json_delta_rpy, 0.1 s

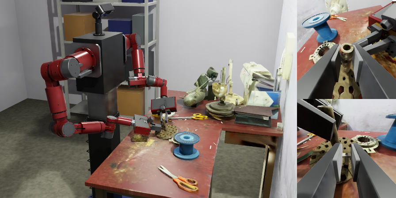R 417 -116 63, 87 42 -24, 42 -90 -6, 13. L 436 -81 99, 26 -81 -53, -96 -19 -19, 17. Camera 948 -1737 860, -32 88 -34, 94 34 0

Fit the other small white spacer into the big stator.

{"right": {"position": {"x": 0.4, "y": 1.5, "z": -1.4}, "rotation": {"roll": 0.5, "pitch": -0.8, "yaw": 0.2}, "grip": 0.11}, "left": {"grip": 0.09}}
